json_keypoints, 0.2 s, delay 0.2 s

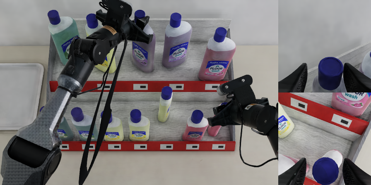R 382 -247 183, 54 20 -82, 36 -93 0, 48. L 603 -4 307, 79 -50 -36, -54 -84 0, 48. Camera 5 -6 967, 48 0 -88, -1 -100 0
{"right": {"points": [317.6, -271.9, 281.3, 369.9, -215.6, 183.0, 394.4, -279.3, 183.3]}, "left": {"points": [508.6, 56.5, 349.2, 585.0, -32.6, 306.6, 621.6, 25.0, 306.5]}}

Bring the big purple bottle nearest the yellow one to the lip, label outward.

{"right": {"points": [317.2, -271.5, 277.1, 377.2, -238.1, 178.2, 384.4, -256.8, 178.3]}, "left": {"points": [508.0, 52.0, 348.2, 597.0, -16.8, 305.3, 607.8, 0.1, 305.4]}}
